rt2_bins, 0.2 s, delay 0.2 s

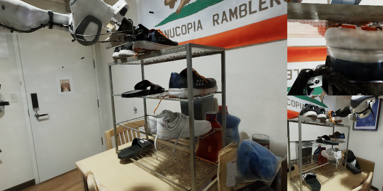R 657 -73 697, 95 1 -33, -1 100 0, 77. Camera 84 -655 524, 68 73 -12, 73 -68 -7

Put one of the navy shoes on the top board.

0 128 128 127 128 128 128 145
